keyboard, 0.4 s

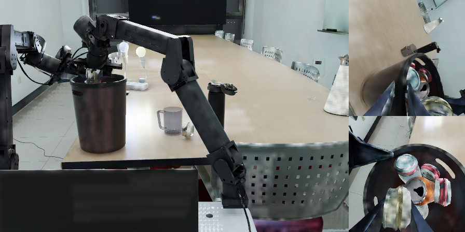R -274 230 1199, -30 70 64, 95 18 25, 34. L -340 245 1292, 80 46 37, 59 -70 -41, 19. Camera 488, 0 29 96, 100 1 0

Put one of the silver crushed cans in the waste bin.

R> f7 s1 k1 z12 L> x4
